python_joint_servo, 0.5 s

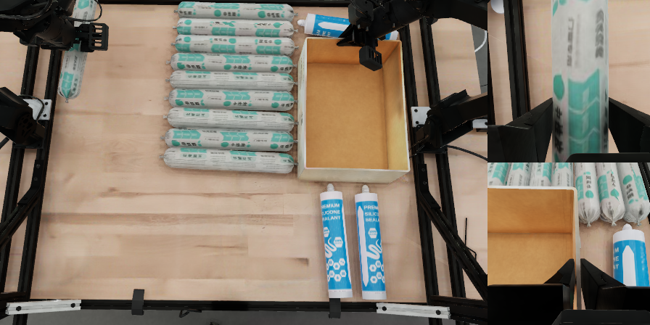R joints -60 78 44 -33 -32 -53, 201 -244 102, 2 63 -78, 100 -3 1, 3. L joints 56 69 39 -44 -10 -29, 202 351 76, 31 -1 -95, -6 -100 0, 42. Camera -295 -23 915, 25 -1 -97, 1 -100 1
right.servo_j([-1.050, 1.363, 0.761, -0.577, -0.566, -0.927])
right.gripper.move(0.003)
left.servo_j([0.984, 1.212, 0.677, -0.773, -0.170, -0.510])
left.gripper.move(0.042)

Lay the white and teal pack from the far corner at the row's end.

right.gripper.move(0.000)
left.servo_j([0.784, 1.262, 0.723, -0.766, -0.167, -0.496])
left.gripper.move(0.000)
